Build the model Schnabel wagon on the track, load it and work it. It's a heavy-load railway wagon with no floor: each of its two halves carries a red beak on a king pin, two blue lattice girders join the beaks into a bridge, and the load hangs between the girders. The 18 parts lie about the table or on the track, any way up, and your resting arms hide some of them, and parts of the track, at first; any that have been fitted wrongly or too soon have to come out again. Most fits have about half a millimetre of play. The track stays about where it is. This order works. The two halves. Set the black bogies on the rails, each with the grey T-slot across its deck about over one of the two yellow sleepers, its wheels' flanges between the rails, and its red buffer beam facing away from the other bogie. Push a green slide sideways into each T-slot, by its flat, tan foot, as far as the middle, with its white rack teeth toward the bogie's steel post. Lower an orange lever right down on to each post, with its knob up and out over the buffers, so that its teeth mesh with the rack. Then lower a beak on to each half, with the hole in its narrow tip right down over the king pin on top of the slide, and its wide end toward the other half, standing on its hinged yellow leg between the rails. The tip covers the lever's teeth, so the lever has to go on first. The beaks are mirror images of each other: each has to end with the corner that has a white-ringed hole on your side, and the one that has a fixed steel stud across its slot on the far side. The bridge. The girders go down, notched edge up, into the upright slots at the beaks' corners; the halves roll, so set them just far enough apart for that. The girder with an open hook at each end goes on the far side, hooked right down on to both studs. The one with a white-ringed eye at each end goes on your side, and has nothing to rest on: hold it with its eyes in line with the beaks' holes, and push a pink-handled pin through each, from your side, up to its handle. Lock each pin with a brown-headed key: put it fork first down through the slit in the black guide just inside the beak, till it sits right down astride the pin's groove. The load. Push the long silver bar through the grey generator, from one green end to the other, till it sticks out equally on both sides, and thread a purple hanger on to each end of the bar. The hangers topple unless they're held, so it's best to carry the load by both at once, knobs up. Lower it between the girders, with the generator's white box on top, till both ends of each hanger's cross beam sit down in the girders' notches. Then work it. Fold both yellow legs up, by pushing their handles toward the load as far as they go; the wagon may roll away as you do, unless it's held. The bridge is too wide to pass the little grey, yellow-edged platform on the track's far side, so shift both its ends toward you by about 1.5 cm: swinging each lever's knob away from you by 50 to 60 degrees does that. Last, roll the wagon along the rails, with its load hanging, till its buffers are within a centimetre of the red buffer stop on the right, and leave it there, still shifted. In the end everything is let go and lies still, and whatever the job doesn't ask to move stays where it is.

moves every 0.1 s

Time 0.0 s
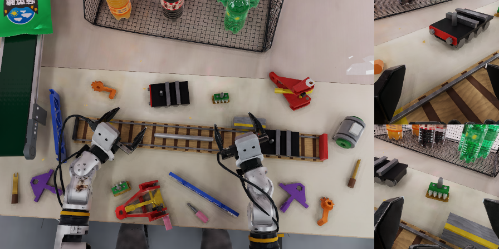C575 R527698308470520593594489532082e542693217 L464708311556525579580507441082e437690228

R509494496499499499500 L493494497
R517488492498499499500 L486487495499499501500
R529480487497498498500 L476477491499498502500
R535474485496498499500 L471471490499498502500
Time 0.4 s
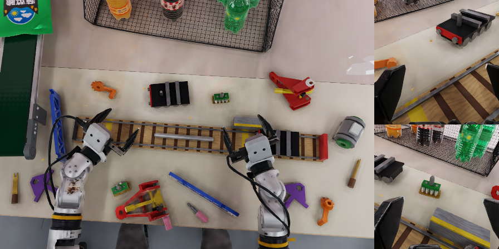C575 R532695306469523592593487534082e545692216 L460705310555527579581508442082e434689227

R545469481495497498500 L465465487498498502500
R550465478494497498500 L461460486498498502500
R554462476494497498500 L458457484498497502500
R555460476494498498500 L456457484498497502500
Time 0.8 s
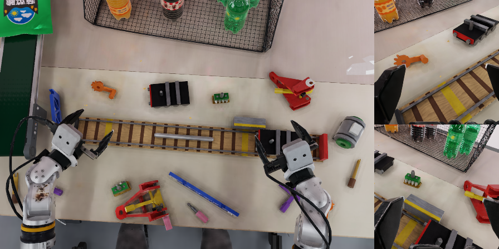C575 R548684299467531589591485539082e557684213 L447693305551532580581511443082e425684223

R551463478495498499500 L455457484498497503500
R549468480495499500500 L454457484498497503500
R542474483497500500500 L458460485498496502500
R536477486497500500500 L462464486499496501500
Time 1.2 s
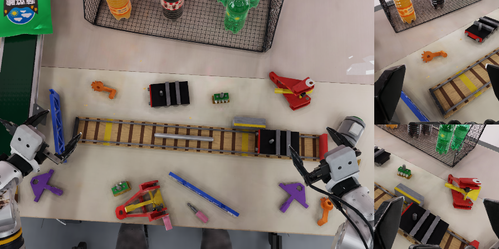C575 R564673291464538585589486544082e566674211 L431677300548537580582514444082e416674221

R527482489 L466470488499496501500
R521485492499501500500 L470475490499497501500
R514490495 L477480493
R509492498 L481485495
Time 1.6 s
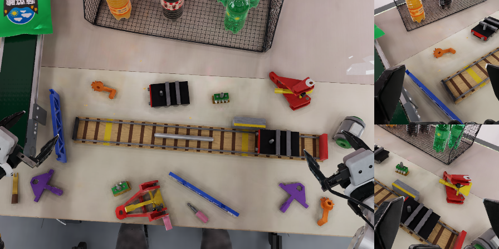C575 R570669288464540584588486545082e568670211 L423671297546539580583514445082e413668220

R506495499 L488490497
R505495499 L491494498
R505495499 L495495499
R505495499 L495496499
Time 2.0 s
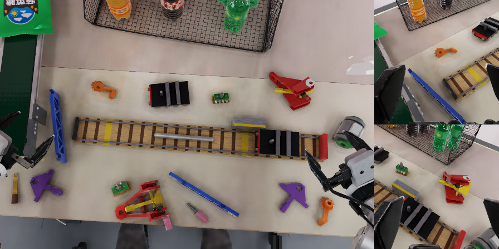C575 R570669288464539584589486544082e569670211 L421669296546539580583514446082e413667220

R504497499 L495496499
R502498499 L495496499
L496497500
L497498500
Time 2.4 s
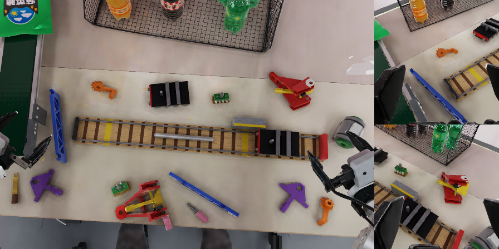C575 R571668288464539585589486544082e569670211 L420668296545539580583514446082e412667219

hold
hold
hold
hold
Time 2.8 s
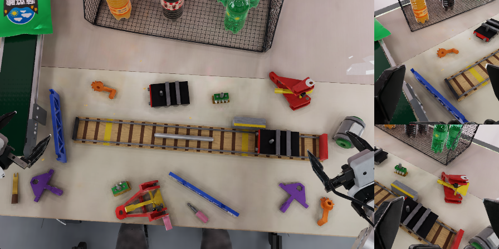C575 R571668288464539585589487544082e569670211 L420668296545539581584514447082e412667219

R490505502499496498460
R481510503497492497460
R467516505494486494460
R458519507493482493479
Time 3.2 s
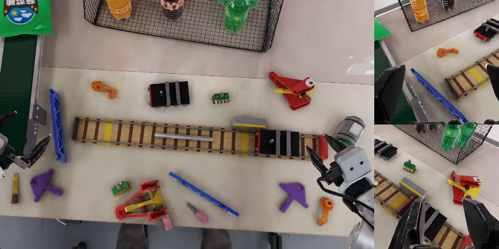C575 R564671289457544579583486553033e569669213 L420668296545539581584514447082e412667219

R448524508491477491491
R442527509489475490500
R439530508488473488500
R438533507487473489500
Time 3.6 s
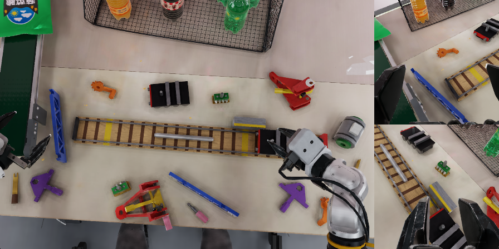C575 R543678293441557557561485578028e570666223 L420668296545539581584514447082e412667219

R441536506487474489500
R443539506487476489500
R444542505487478489500
R445543505488478489500
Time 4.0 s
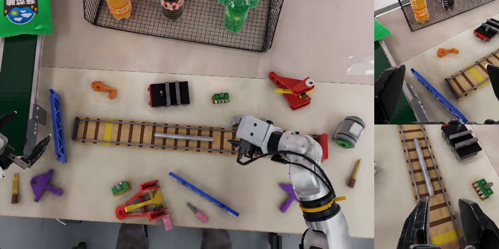C575 R521689297434569529533492594028e565666238 L420668296545539581584514447082e412667219

R453540505490482490500
R459536505493484491500
R468529505495488492500
R471523505497489494500
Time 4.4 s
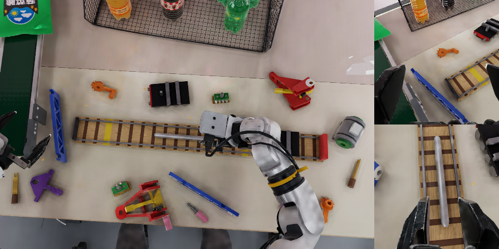C575 R507701298436576510515500599028e555668249 L420668296545539581584514447082e412667219

R480516505498492495500
R485511505500494496500
R491504504501496497500
R494499504502498499500
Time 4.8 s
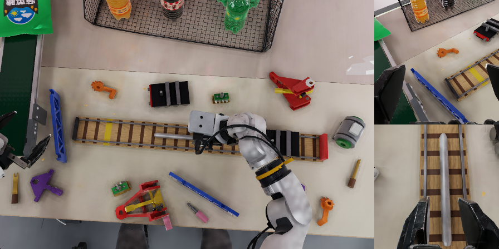C575 R503706298438579504510503599028e550669253 L420668296545539581584514447082e412667219

R496496504502498499500
R495495503503498500500
R495495503503498500500
R495495503503498500500
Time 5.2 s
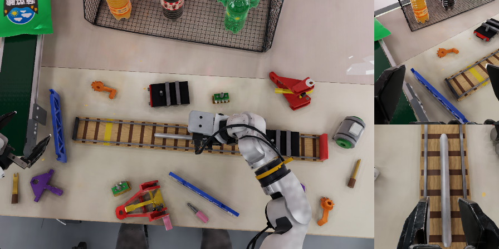C575 R503706298438579503509503600028e550669253 L420668296545539581584514447082e412667219

R496496503
R497498502
hold
hold
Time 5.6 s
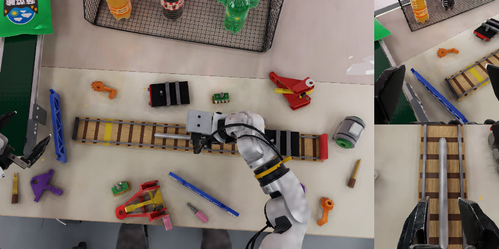C575 R502705299438579504508501600028e550669253 L420668296545539581584514447082e412667219

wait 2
R495512501
R491522502
R492524502
R497519501
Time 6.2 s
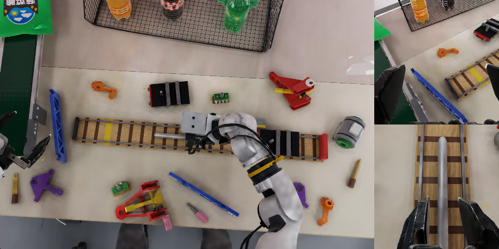C575 R499710300438578504507501600028e546671254 L420668296545539581584514447082e412667219

R498513500
R496511499
R495510498
R498508498
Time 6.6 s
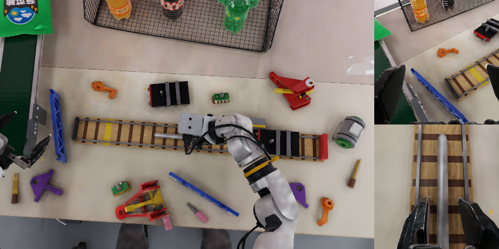C575 R497713300438579504507500600028e545672254 L420668296545539581584514447082e412667219

R500505498
R501504498499500499472
R501504498499500499472
R501503498499500499486
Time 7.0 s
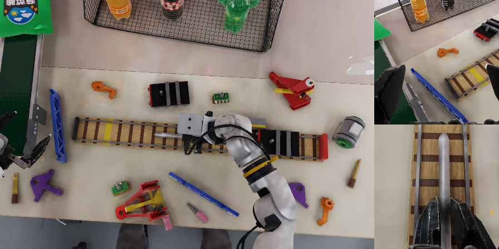C575 R497713300439579504507500600011e545672254 L420668296545539581584514447082e412667219

R500503498499500500490
R500503498499500500490
R500503499499500500490
R501490498
R501478498
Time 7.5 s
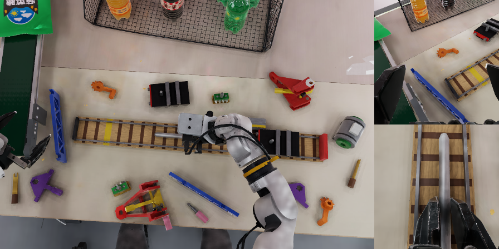C575 R498712300440580504508501600011e545672254 L420668296545539581584514447082e412667219

R500479499
R496484501
R497492500
R497494500
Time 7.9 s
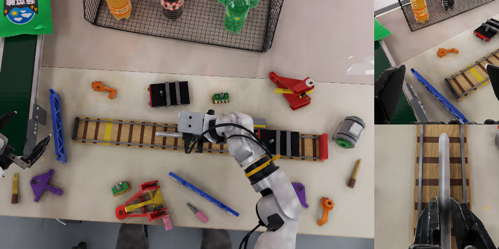C575 R498709299440580504508501600011e546670255 L420668296545539581584514447082e412667219

R497494501
R498494501
R498495501
R499496501
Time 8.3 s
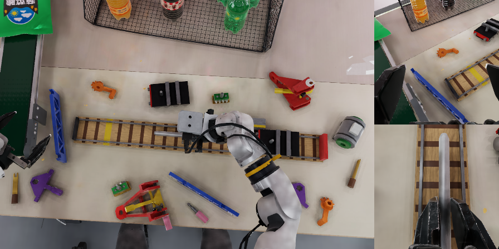C575 R497708300439579504508501600011e546670255 L420668296545539581584514447082e412667219

hold
hold
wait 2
R508501496501501500490
R516501491
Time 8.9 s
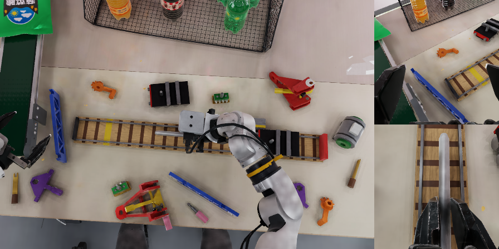C575 R499708299439579505508500600011e548670254 L420668296545539581584514447082e412667219

R527502485500502500490
R532502481
R539502476500501500490
R542502474500501501490
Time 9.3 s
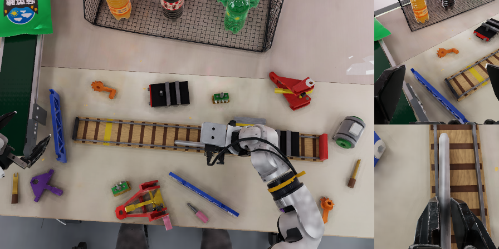C575 R513709292441580506511501599011e557670245 L420668296545539581584514447082e412667219

R544500473
R544500474501501502490
R540498477
R536498480502501502490
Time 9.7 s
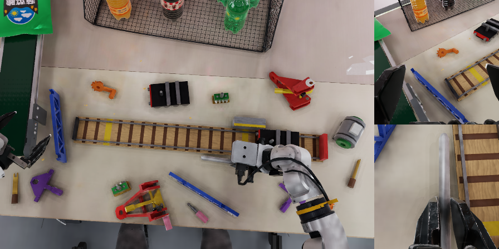C575 R529710282441580507513501599011e567668233 L420668296545539581584514447082e412667219

R530498484
R527500486501502501490
R521501490
R517502492
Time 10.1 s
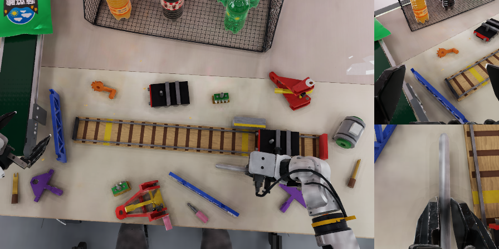C575 R536709278440579509514499599011e570666226 L420668296545539581584514447082e412667219

R511505495
R508509497
R505512497
R505515497
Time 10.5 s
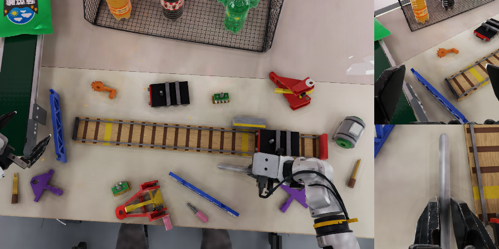C575 R537710278438578510514499599012e570666226 L420668296545539581584514447082e412667219

R505514496
R505512496
R505509497
R505509497e501497500
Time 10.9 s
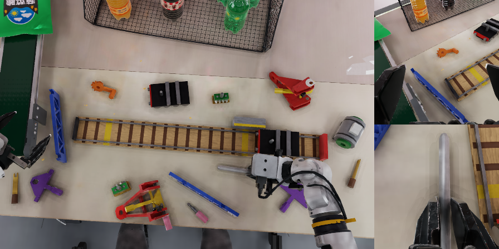C575 R538713277439579509514499599012e569667226 L420668296545539581584514447082e412667219

R505508497e501497500
R504506496
R503505497
R503504497
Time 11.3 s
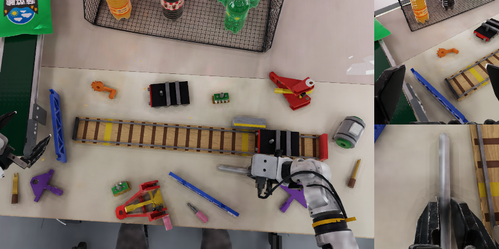C575 R538713277440579509514499599012e569666226 L420668296545539581584514447082e412667219

R504504497
R503503497
R502503498
R501502498
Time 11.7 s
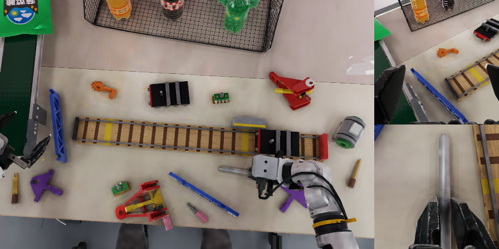C575 R538714277440579509515500599012e569666226 L420668296545539581584514447082e412667219

hold
R501501499500500500517
R501501499500500500517
R501500500500500500514
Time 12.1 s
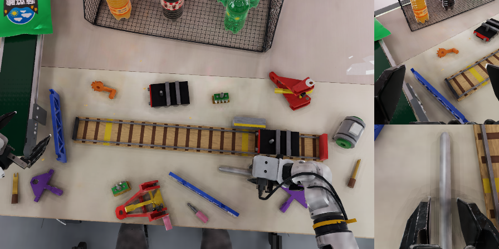C575 R539714276440579509515500599026e569666226 L420668296545539581584514447082e412667219

hold
hold
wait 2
R505491500
R511483499
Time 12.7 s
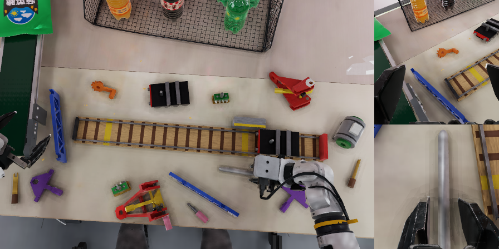C575 R540713277441580510515500599028e570665225 L420668296545539581584514447082e412667219

R512477498
R510475498
R505484498
R501492499
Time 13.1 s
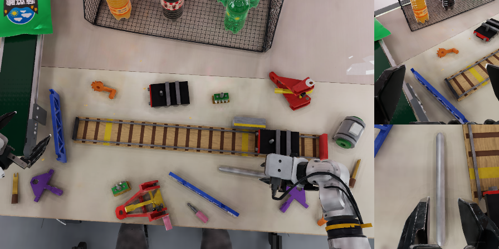C575 R544707276441580510516499599028e572661224 L420668296545539581584514447082e412667219

R498498499
R498499499
hold
hold
hold
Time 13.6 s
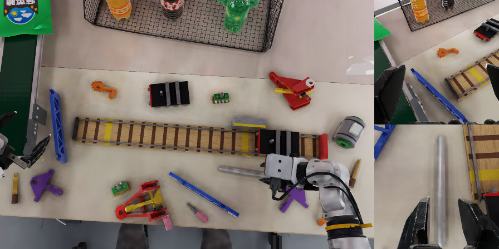C575 R544706276440579510515499599028e572661224 L420668296545539581584514447082e412667219

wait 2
R498495510504503501500
R497490521509505502500
R494481536516508504500
R492475544520510506500
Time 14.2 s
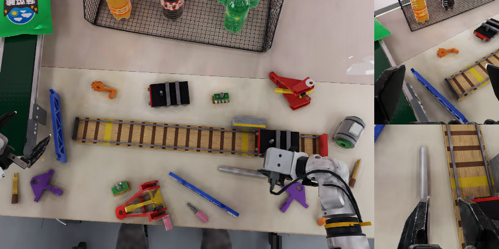C575 R542702284438576522521488597028e571662225 L420668296545539581584514447082e412667219

R494466552524515508540
R496459557527517509540
R499451558528519510538
R501446556529519511519
